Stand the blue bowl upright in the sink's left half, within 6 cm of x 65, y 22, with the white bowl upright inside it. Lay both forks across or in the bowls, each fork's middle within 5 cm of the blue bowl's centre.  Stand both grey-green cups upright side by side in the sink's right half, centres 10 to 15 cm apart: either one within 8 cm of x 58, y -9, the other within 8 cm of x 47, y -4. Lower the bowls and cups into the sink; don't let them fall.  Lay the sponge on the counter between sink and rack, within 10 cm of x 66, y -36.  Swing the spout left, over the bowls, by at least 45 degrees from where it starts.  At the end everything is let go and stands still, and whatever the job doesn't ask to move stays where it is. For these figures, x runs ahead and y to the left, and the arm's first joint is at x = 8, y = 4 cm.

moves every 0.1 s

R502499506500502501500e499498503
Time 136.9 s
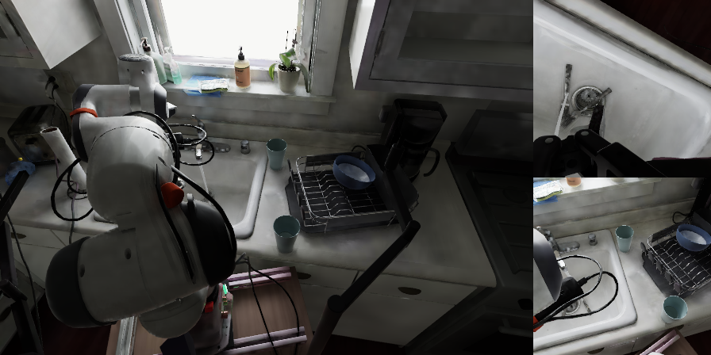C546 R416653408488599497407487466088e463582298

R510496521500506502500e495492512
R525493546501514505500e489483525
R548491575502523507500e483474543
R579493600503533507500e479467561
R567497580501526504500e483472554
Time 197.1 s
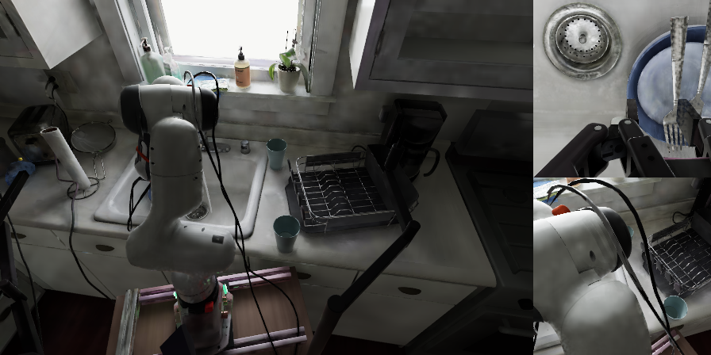C546 R397735468500599511401499511039e446589395

R530472470499502501500
R529471471499502501500
R529471472500502501500
R529472473500502501500
R530472474500502501500
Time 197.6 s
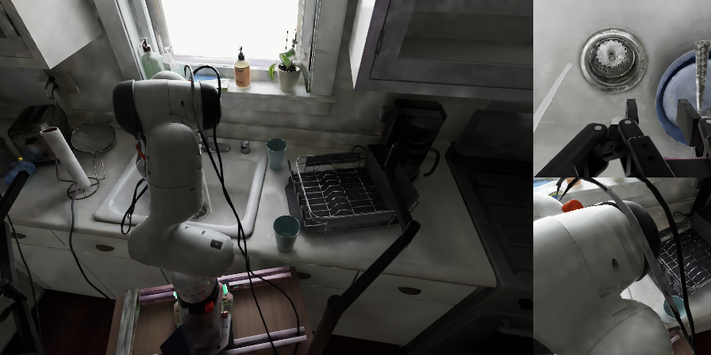C546 R407727458500600509401498514039e449581384

R530473474500503501500
R531473475
R532474475501502501500
R532475476502502501500
R533475477
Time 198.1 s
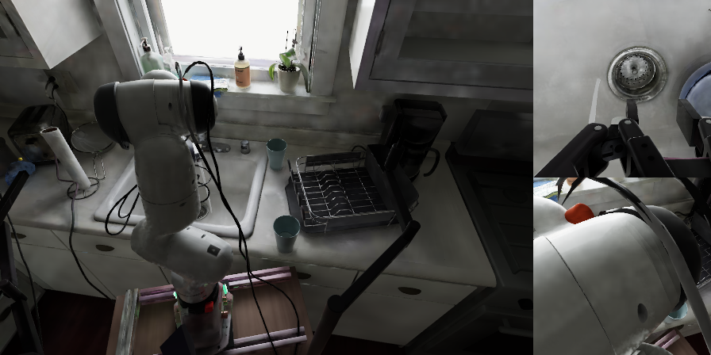C546 R418721449497600507402496519039e448574370

R534476477502502500500
R534476478
R534477478502502500500
R534477478
R534478478501502500500
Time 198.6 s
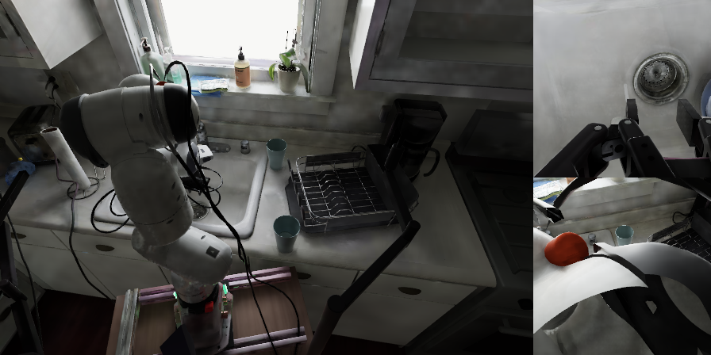C546 R430716441497600508403495523039e443570356

R534478478
R531478478500501500500
R528478477500501501500
R526478477
R525478477500501502500
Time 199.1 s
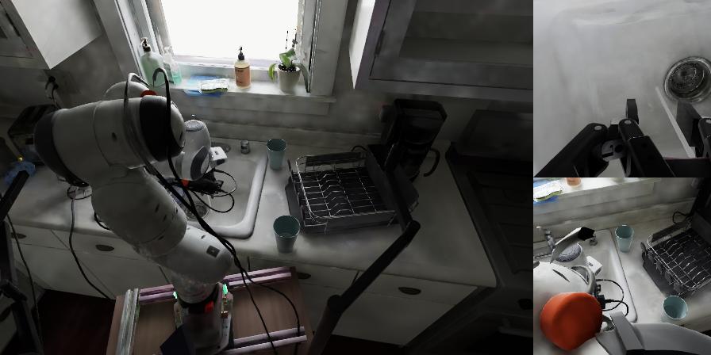C546 R444711434498600508404496526039e440569343

R525478478
R525478478500501503500
R524478479501501503500
R524479479501501503500
R524479479501501503500
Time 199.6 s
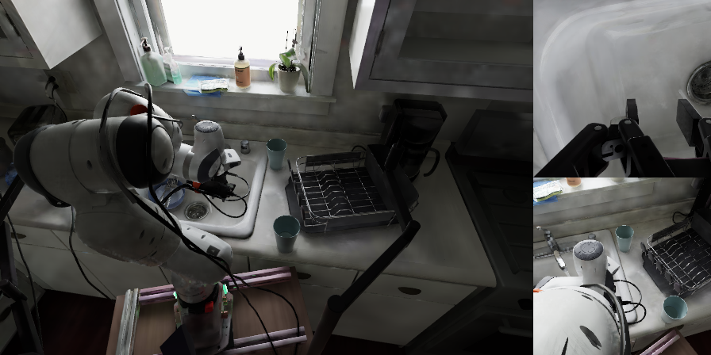C546 R456707426497600507405495530039e437570332

R525479479501501503500
R528479479501501503500
R530479479
R531479479500500502500
R532479479500500502500
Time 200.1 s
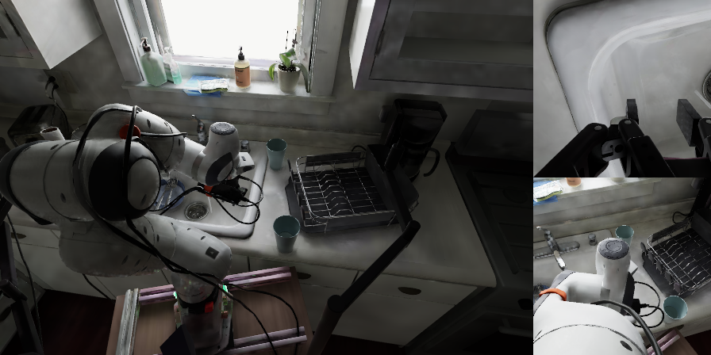C546 R467702418495600507406493534039e435572323

R532479479500501502500
R532480479
R532480479501501502500
R532480479
R532480479500500501500
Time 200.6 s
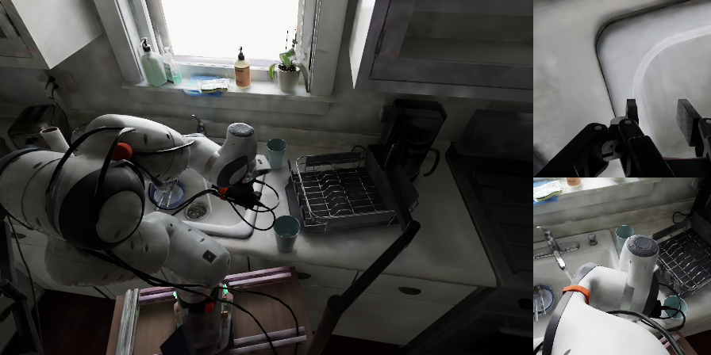C546 R479698410494600507408492537039e431574317

R532480479500500501500
R532480479500500502500
R532479480501501502500
R533478481
R534476482500501502500
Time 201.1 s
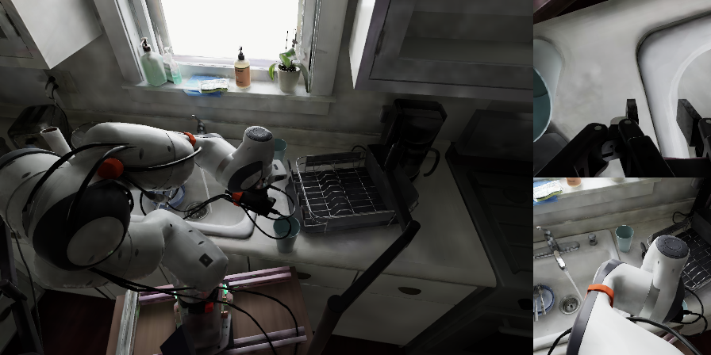C546 R490695402494600507409492541039e428576315

R535476482
R536476482500500502500
R536476482500500502500
R536477482500501503500
R537478481
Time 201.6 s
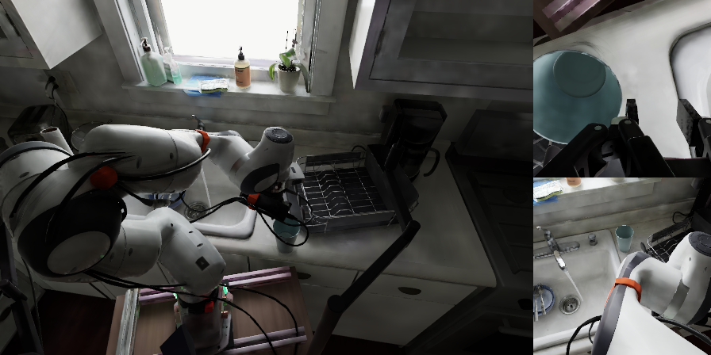C546 R502690394493600507411491544039e426576316

R538478481500501503500
R538479481499501503500
R538481482499501503500
R529484487499500503500
R527486488499499503500
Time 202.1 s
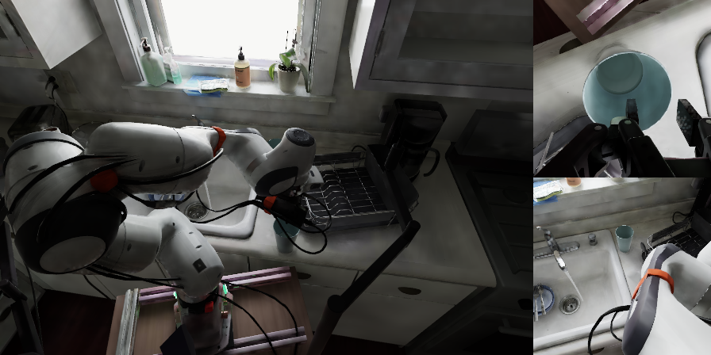C546 R512685387493599508412490547039e428575318

R525487489498499503500
R524486489499499502500
R522487490
R520487492
R517488493499499503500e509494512
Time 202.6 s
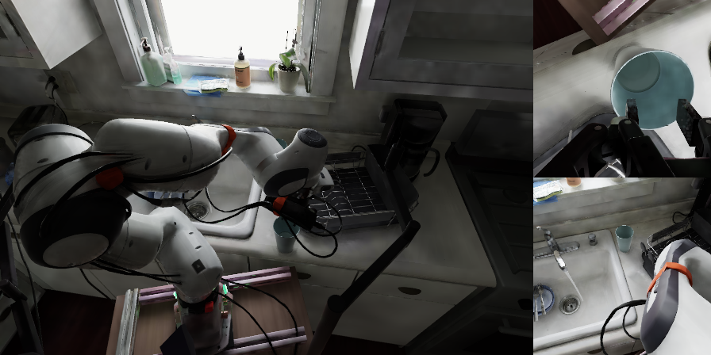C546 R518684384492599507413490548039e430574320

R516489493499499503500
R516489493499499502500
R516489494
R514489495
R512490497499498502500
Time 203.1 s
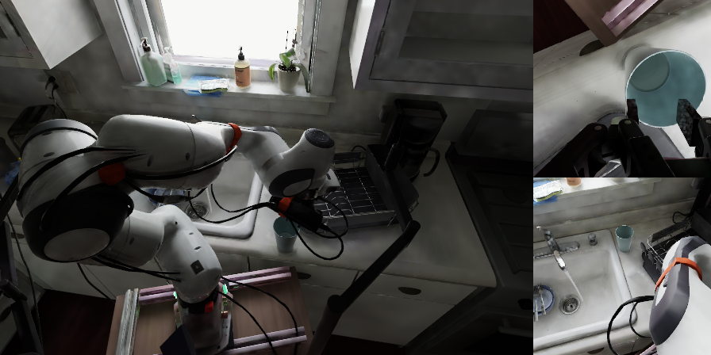C546 R521682382492599507414490549039e431573322

R510491498499498502500
R508492498499498502500
R507492498499498502500
R507492498500498502500
R507493499
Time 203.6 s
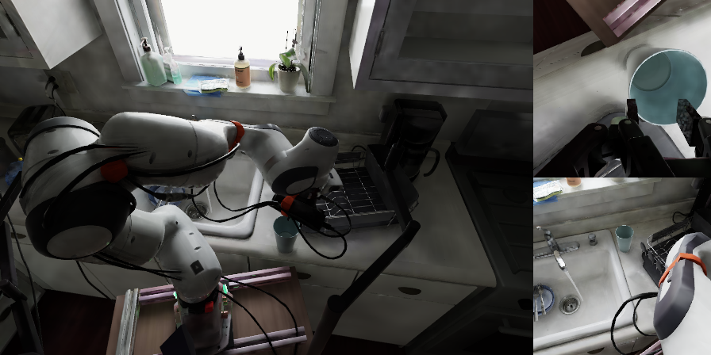C546 R522681382491599506413489548039e432573322

R505495499
R502498500
hold
R499501502
R498501502
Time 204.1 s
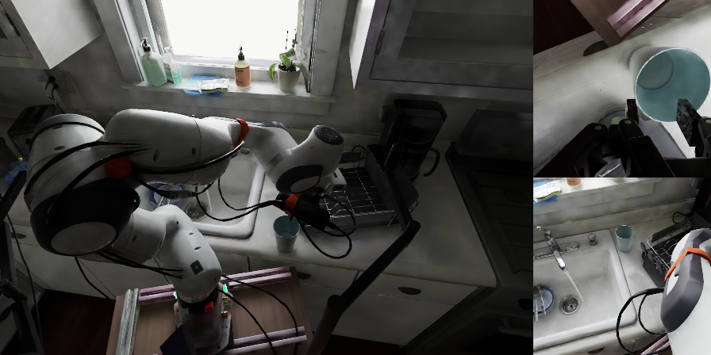C546 R524680381490599506413488548039e433572323

R498500502
R498500502
R498500502
R498500502
R498500502
R498500502
R499500502
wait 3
R501510500
R504519499
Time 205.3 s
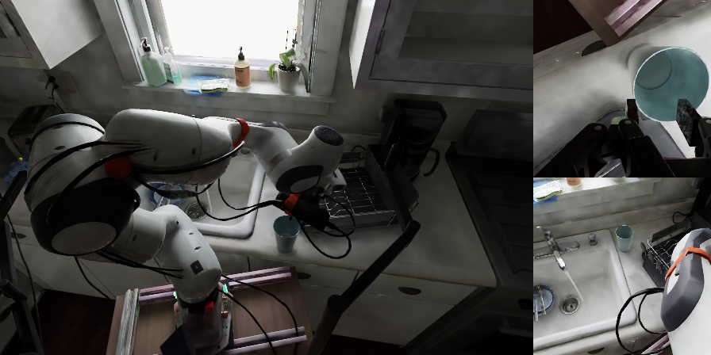C546 R523681381489599506413488548039e433572324

R505530499
R507538498
R506540498
R505539499
R505534500
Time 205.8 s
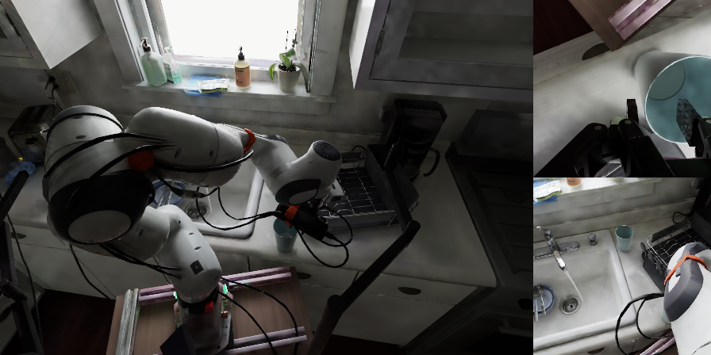C546 R524692381489599506413488548039e438570327

R504529501
R504522501
R504516501
R503510502500499499462
R503507502500499499462
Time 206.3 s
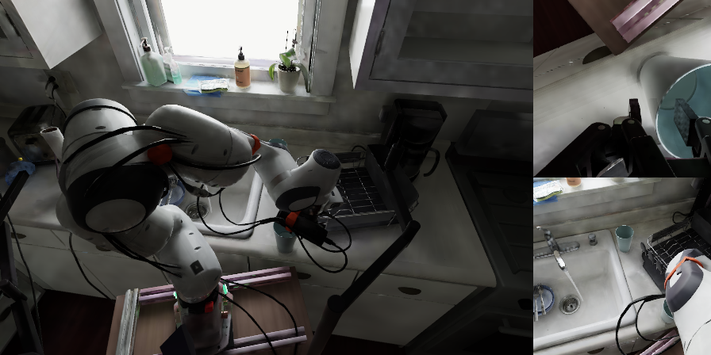C546 R524697381489599506413488548029e442569330

R503505502501500499466
R503505502501500499476
R503504502501500499486
R502504501
R501504501
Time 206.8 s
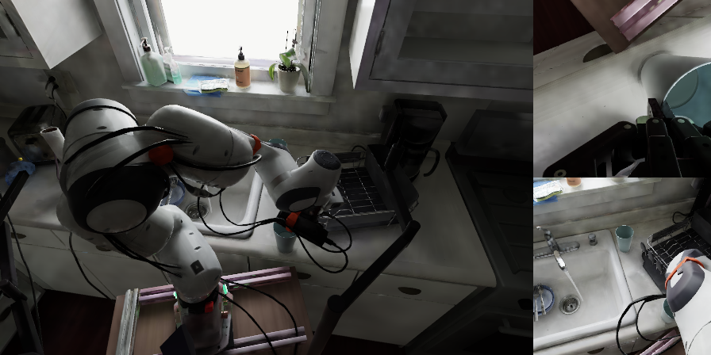C546 R525697381489599507413488548004e443569330

R501504501
R501504501
R501504501
R500504501
R500504501
R500496501
R500489501
R500478501
R500467501
R500462500
R499460499
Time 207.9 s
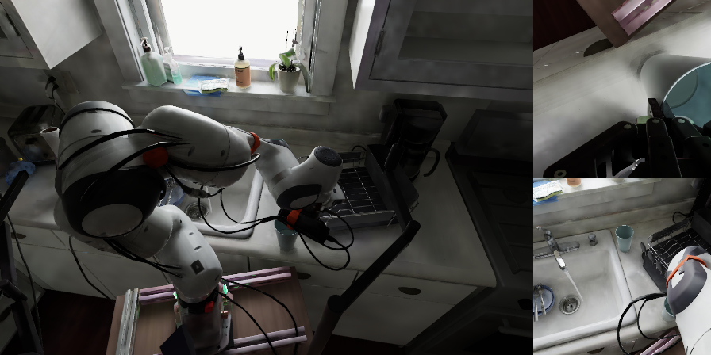C546 R526694382490599508413488547004e441570328

R497468498
R496476497
R496482496497501501497
R496485496497501501497
R497486496497501501497
